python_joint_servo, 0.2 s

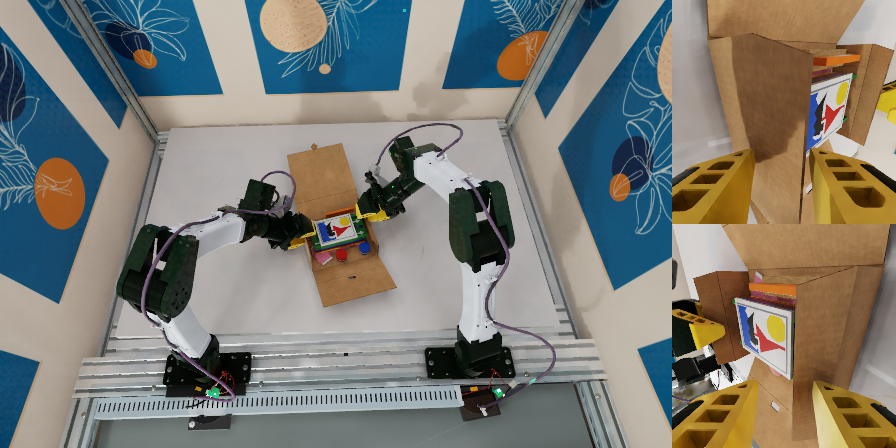R joints 17 120 93 -60 -44 4, 358 -80 90, -17 68 -72, 16 -70 -70, 36. L joints -21 98 53 -14 35 -46, 317 78 64, 17 -68 -71, 19 -68 71, 36. Camera -170 -9 956, 50 1 -86, -2 -100 -2
right.servo_j([0.292, 2.096, 1.618, -1.047, -0.772, 0.062])
right.gripper.move(0.036)
left.servo_j([-0.375, 1.711, 0.920, -0.249, 0.607, -0.800])
left.gripper.move(0.036)

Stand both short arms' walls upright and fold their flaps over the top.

right.servo_j([0.345, 2.090, 1.613, -1.010, -0.731, 0.108])
